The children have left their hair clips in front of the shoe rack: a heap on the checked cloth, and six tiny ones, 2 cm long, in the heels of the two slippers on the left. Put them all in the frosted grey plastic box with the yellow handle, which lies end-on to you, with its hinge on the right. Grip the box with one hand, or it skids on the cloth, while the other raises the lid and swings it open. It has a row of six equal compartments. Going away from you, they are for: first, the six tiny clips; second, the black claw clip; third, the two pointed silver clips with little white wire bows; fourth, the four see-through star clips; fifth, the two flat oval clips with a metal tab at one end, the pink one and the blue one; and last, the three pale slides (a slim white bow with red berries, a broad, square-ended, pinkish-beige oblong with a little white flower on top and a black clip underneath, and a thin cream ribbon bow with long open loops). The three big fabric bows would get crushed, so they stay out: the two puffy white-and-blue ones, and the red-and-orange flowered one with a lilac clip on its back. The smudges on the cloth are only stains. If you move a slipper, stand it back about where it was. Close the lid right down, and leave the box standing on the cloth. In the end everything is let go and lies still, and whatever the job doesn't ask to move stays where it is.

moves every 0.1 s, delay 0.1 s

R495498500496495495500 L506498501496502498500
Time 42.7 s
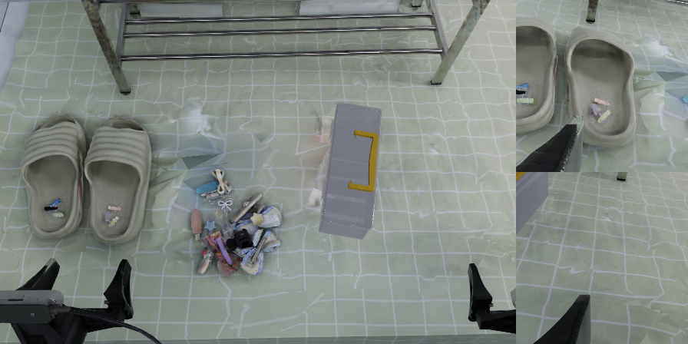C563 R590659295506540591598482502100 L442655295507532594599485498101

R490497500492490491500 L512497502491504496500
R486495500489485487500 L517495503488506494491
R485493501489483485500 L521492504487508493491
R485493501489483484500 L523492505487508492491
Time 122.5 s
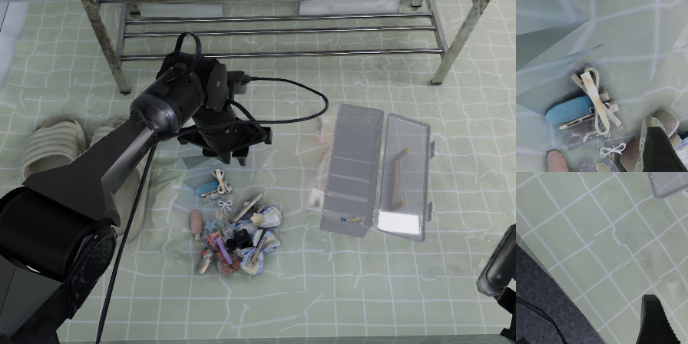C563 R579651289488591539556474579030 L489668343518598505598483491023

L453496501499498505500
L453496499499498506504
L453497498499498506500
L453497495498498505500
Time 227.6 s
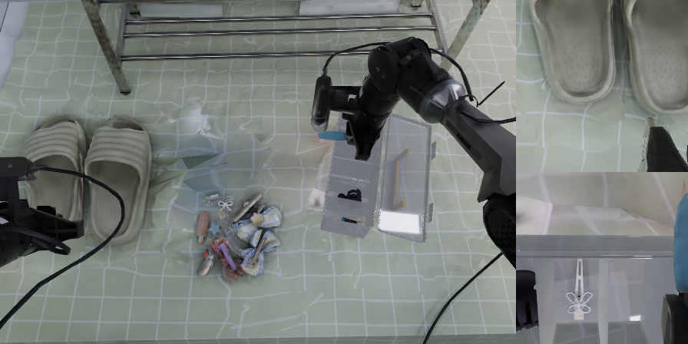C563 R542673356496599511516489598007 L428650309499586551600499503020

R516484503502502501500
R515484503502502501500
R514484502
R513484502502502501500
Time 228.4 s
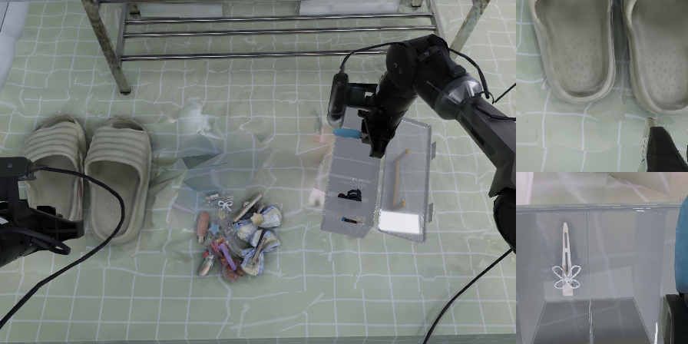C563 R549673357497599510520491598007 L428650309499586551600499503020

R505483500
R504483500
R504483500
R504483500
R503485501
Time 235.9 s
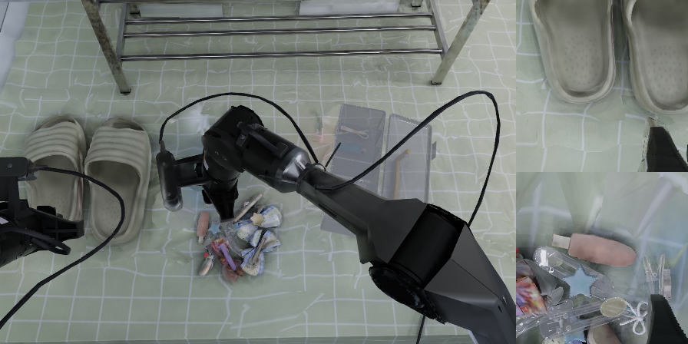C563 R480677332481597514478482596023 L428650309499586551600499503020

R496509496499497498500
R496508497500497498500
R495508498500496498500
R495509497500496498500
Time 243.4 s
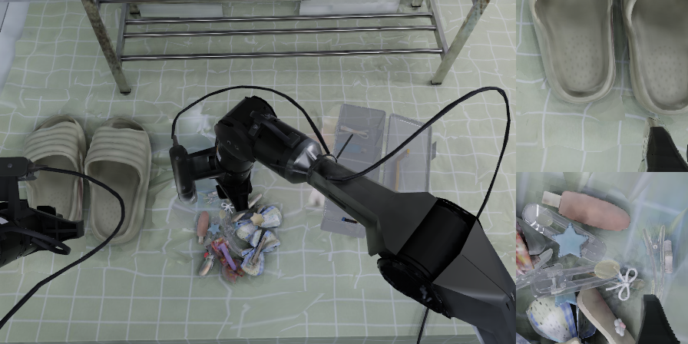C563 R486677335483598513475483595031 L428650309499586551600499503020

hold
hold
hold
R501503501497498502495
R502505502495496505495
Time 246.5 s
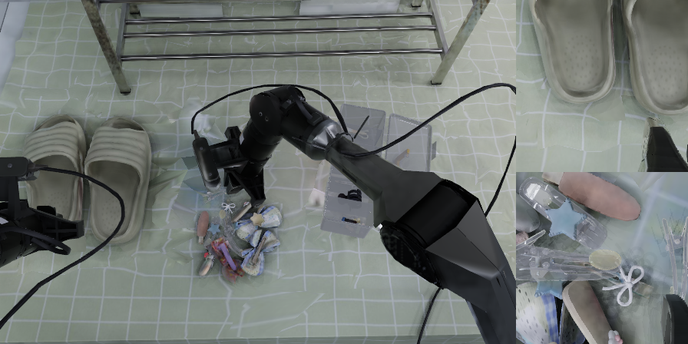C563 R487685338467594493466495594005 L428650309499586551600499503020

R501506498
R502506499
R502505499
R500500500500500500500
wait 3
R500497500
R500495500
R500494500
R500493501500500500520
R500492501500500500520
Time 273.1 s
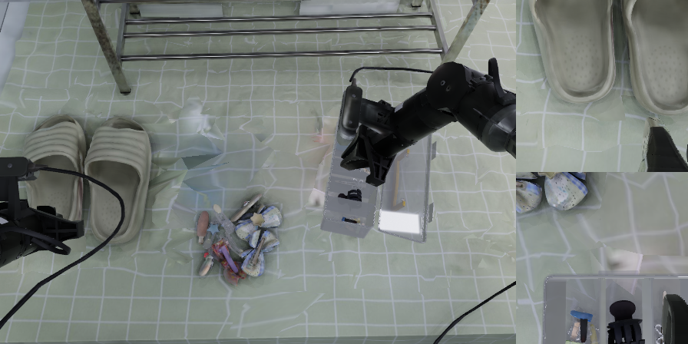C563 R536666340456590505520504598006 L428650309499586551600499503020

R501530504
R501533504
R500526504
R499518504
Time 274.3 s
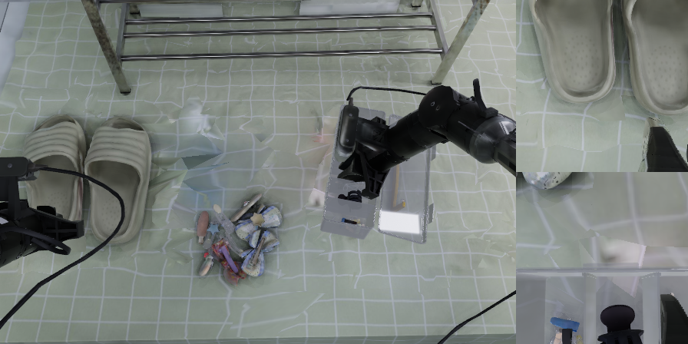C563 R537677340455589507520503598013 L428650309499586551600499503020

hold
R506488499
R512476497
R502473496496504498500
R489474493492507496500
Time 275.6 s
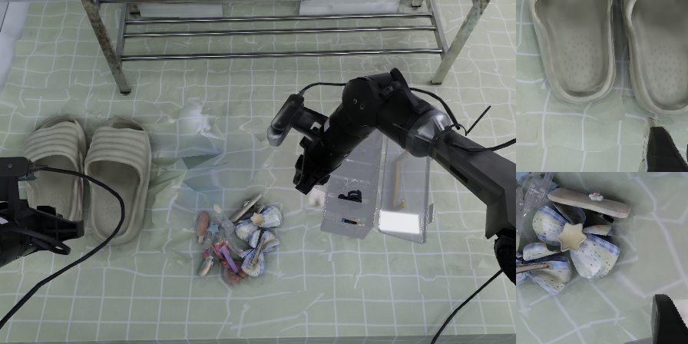C563 R517670334473596500549514586018 L428650309499586551600499503020

R464495485499519491505
R464495484500519492505
R465497484501518493500
R465499485502517494500
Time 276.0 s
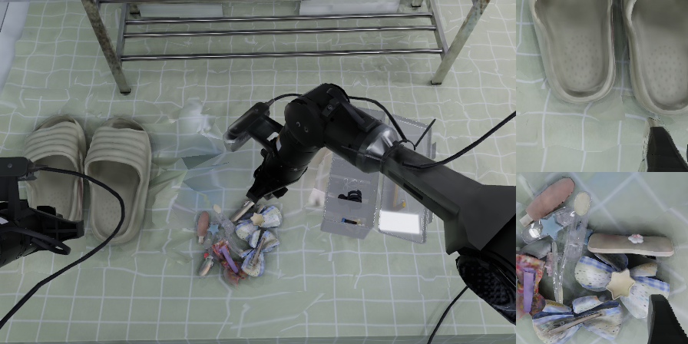C563 R504669329482598502566511574023 L428650309499586551600499503020

R477499491501512496500
R480503492501509497500
R481505492501506497500
R482506494502507497500
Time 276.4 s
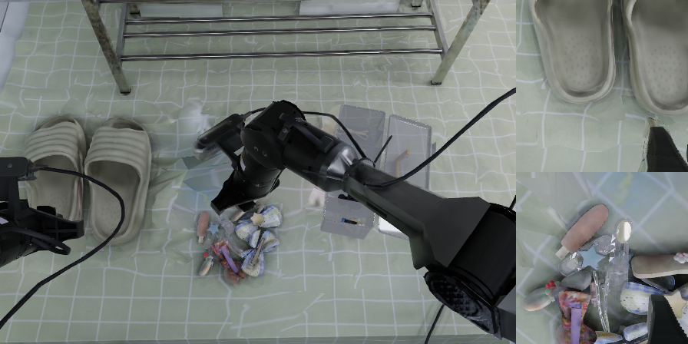C563 R494671325486599505575507565023 L428650309499586551600499503020

R487503495502504498500
R490503496501503498500
R492503498
R492503498
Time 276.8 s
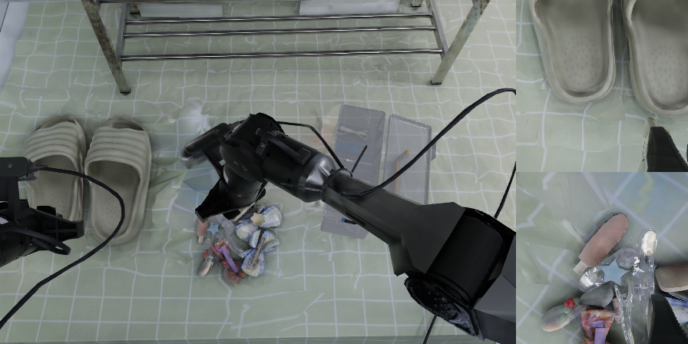C563 R490674323488599506578506562023 L428650309499586551600499503020

R493503497
R494502498
R494502498
R494501499
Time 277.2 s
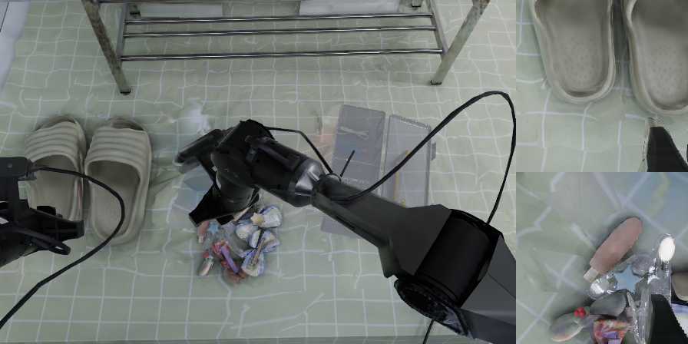C563 R488676322489599505579506561023 L428650309499586551600499503020

R493501499501501499500
R495499500
R497497501
R500496501
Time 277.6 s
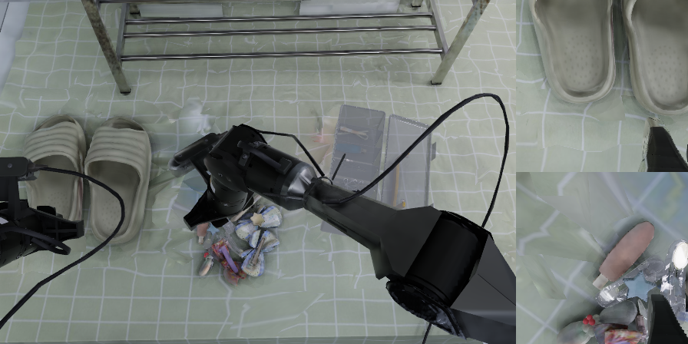C563 R486678321489599505579506561023 L428650309499586551600499503020

R500495501
R500495501
R500496501
R500497500
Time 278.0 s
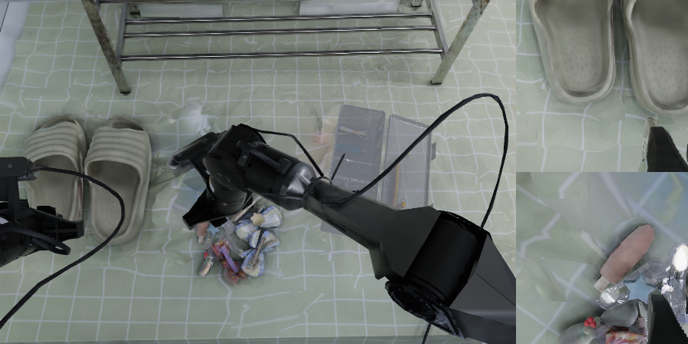C563 R485677322489599505579505561023 L428650309499586551600499503020

R501498500
hold
hold
hold
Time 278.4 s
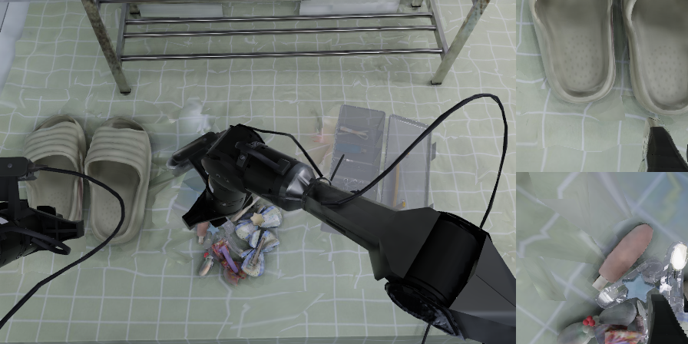C563 R486677322490599506579504561023 L428650309499586551600499503020

hold
R498501502
R497502504
R496504506501501500500
R496507507
R497508507500502500500
R497508507
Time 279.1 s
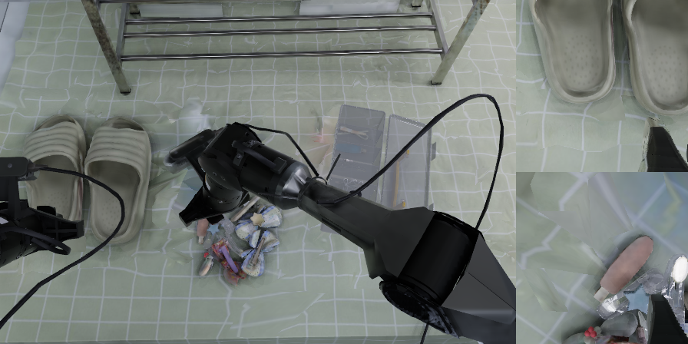C563 R484678323489599507580504560023 L428650309499586551600499503020

R498507506
R498507506500502501500
R498507507
R497507507
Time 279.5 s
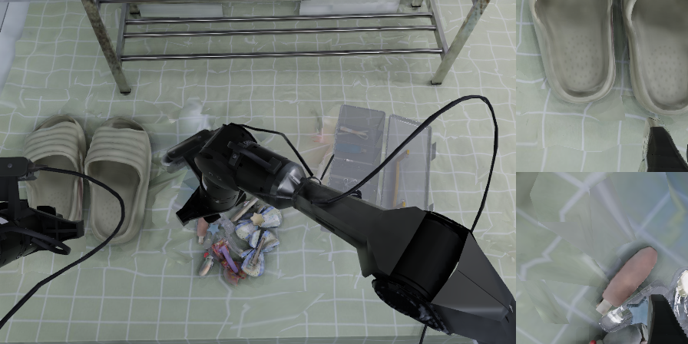C563 R483679324489599507580504560023 L428650309499586551600499503020

R496507509500502501500
R497507509
R498508509500503501500
R498508509499503500500
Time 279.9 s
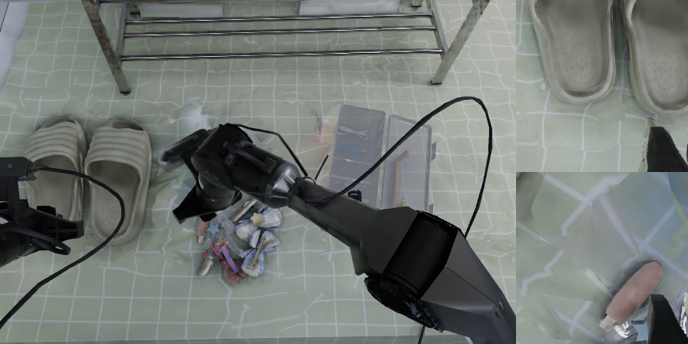C563 R481681326489599508580504559023 L428650309499586551600499503020

R500509507499503499500
R501510506498502498500
R503508504
R504508503
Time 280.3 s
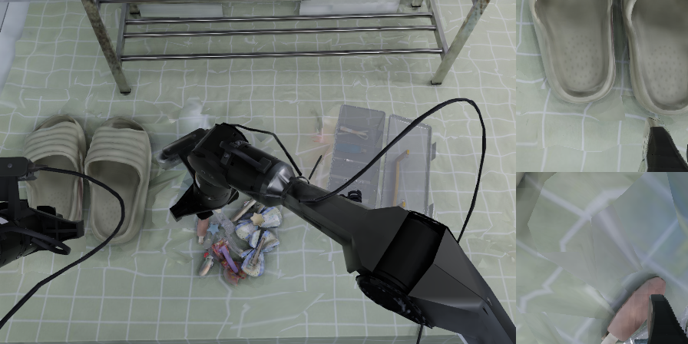C563 R480683327489599508581505558023 L428650309499586551600499503020

R504508503
R503508503
R503508503
R503508503
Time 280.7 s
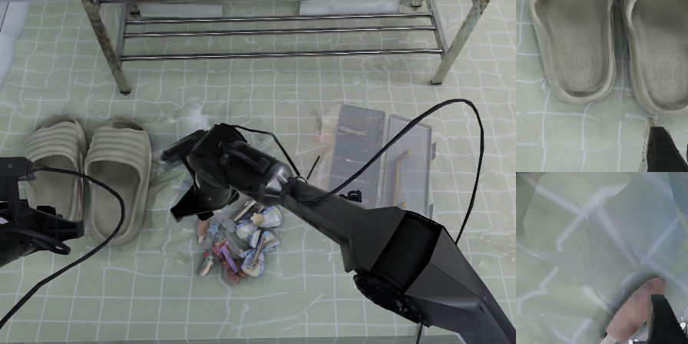C563 R480684327490599507582504558023 L428650309499586551600499503020

R504508502
R504507502
R504505502
R502503503
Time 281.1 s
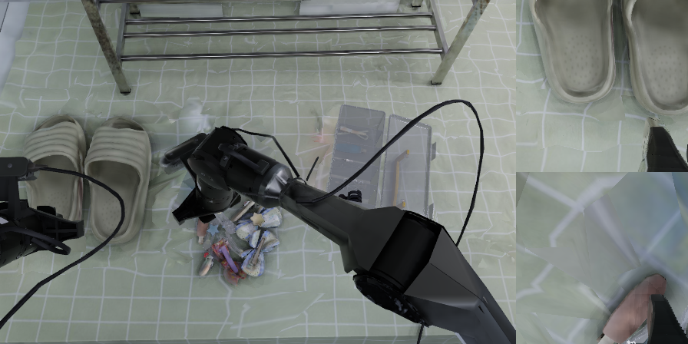C563 R481686326492599506582504558023 L428650309499586551600499503020

R501502504
R500500504
R500499504
R500499504
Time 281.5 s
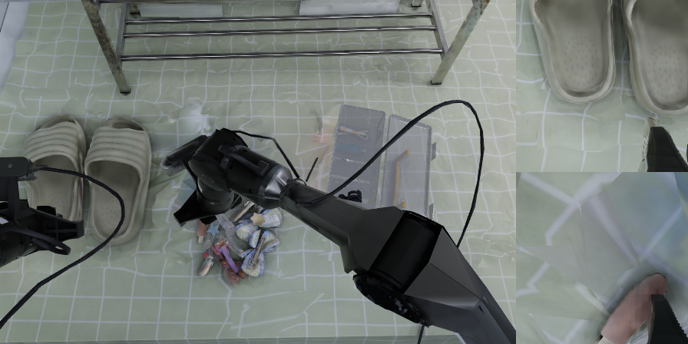C563 R481687326492600505582503558023 L428650309499586551600499503020

R500499504
R500499504
R501499504
R501499503
R500498502
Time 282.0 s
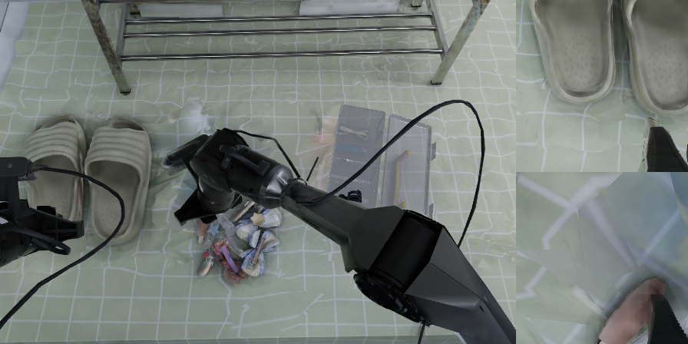C563 R481687327491599506582504557023 L428650309499586551600499503020

hold
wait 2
R499500500500500501495
R500501500500500501495
R500501500500500500492
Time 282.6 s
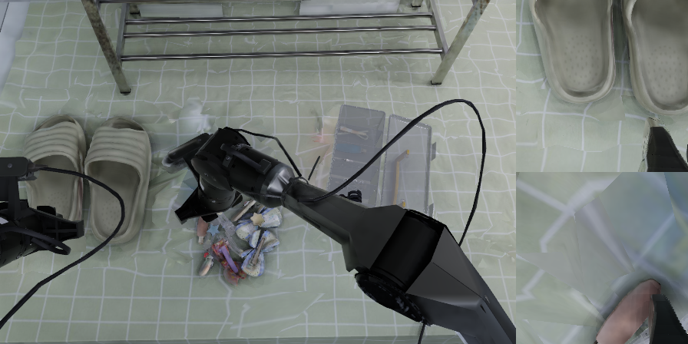C563 R481687327491599507582504557020 L428650309499586551600499503020

R500501500500500500492
R500501499500500500493
R500502499500500500494
R500502499500500500495
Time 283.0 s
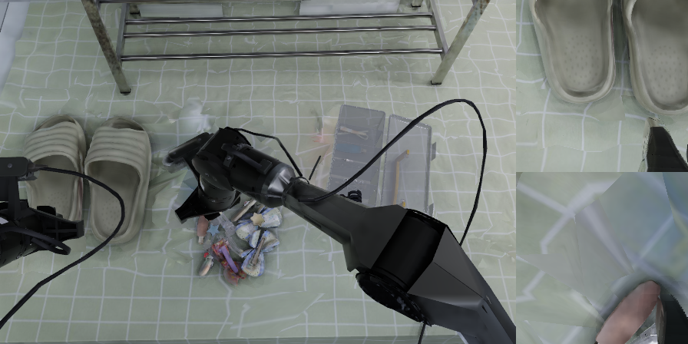C563 R481687327490599507582504557013 L428650309499586551600499503020

R500501499500500500495
R500501499499500500506
R496498505500500500500
R491496512501500501500
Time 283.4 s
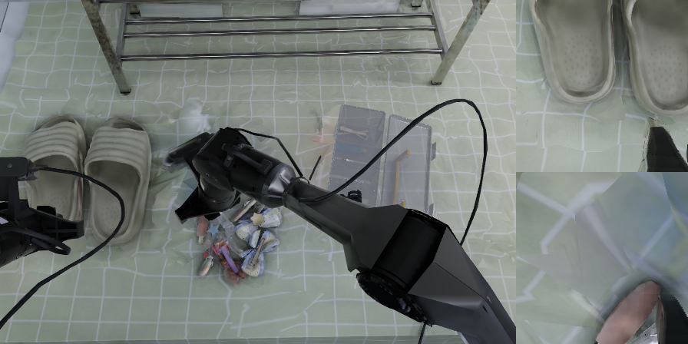C563 R481686327490599507582504557013 L428650309499586551600499503020

R493488511502500502500
R499483506501500502500
R502474502502499503500
R502463501504499505500
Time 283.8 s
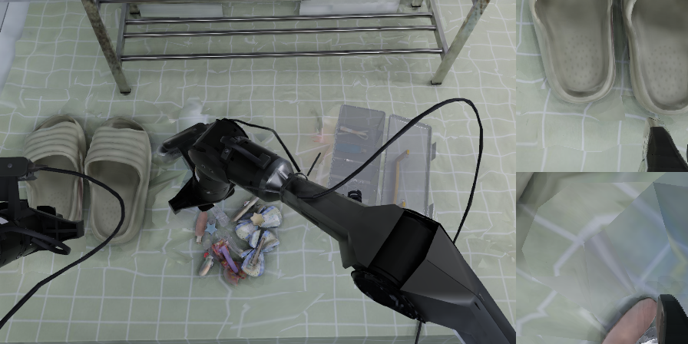C563 R479683331487599510582506556013 L428650309499586551600499503020

R507458503504497505500
R512460505504495505500
R521467509504492503500
R527472511503490501500
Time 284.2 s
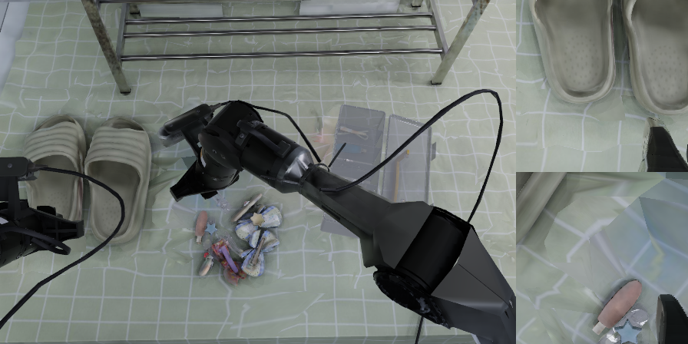C563 R481670332481597513580508559013 L428650309499586551600499503020

R532477513503487501500
R534481513503485500500
R536487512502484501500
R536490513502483501500
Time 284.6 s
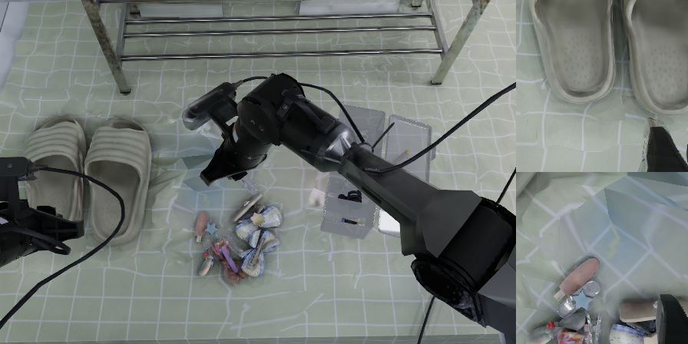C563 R491662336478597513572507569013 L428650309499586551600499503020

R536495513502482502500
R536498514502481503500
R536500513503481504500
R536501513504481504500
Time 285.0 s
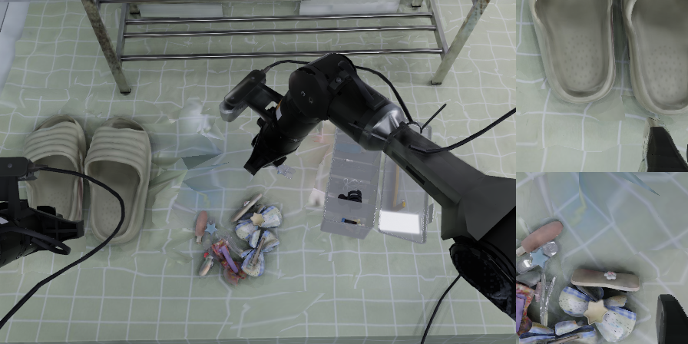C563 R504661340473596509558508581013 L428650309499586551600499503020

R536501512505482505500
R536500512505483505500
R537500512506484506500
R537500512506485506500
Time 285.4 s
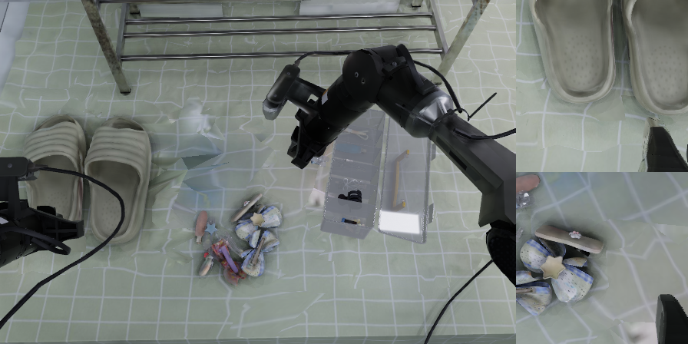C563 R517662344467594507542508590013 L428650309499586551600499503020

R524500508504489504500
R520500507504491503500
R519500506503492503500
R520501504503492503500
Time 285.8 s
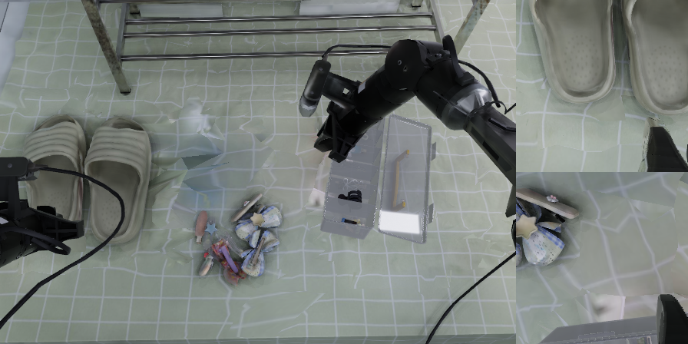C563 R526662348462592507531506595013 L428650309499586551600499503020

R515500503502494503500
R512500502501495502500
R510499501501495502500
R510500501500496502500
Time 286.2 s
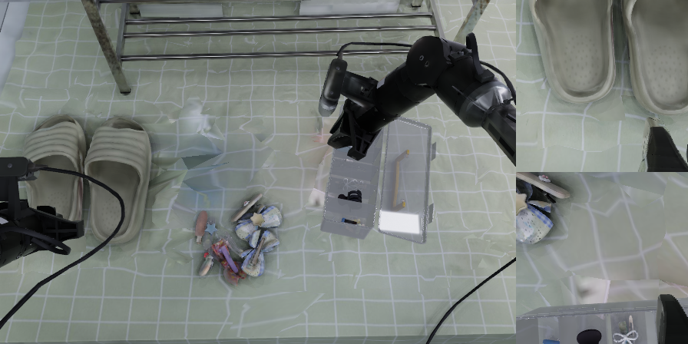C563 R532662350459591508526504596013 L428650309499586551600499503020

R510500500500496502500
R509500499500496502500
R508501498499496501500
R508500498499496501500
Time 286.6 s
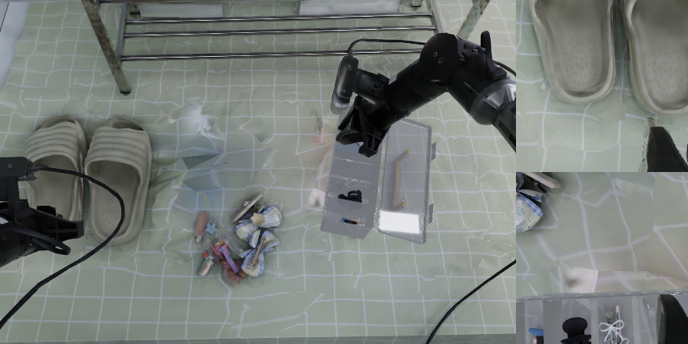C563 R535662351457590509524502597013 L428650309499586551600499503020

R506500497499496501500
R503500497499497501500
R501500497499497501500
R500500496
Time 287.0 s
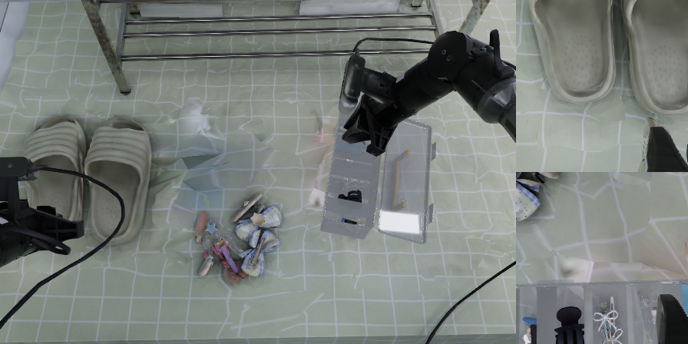C563 R537662352457590509522501598013 L428650309499586551600499503020

R499500496
R499500496
R499501496
R499500497
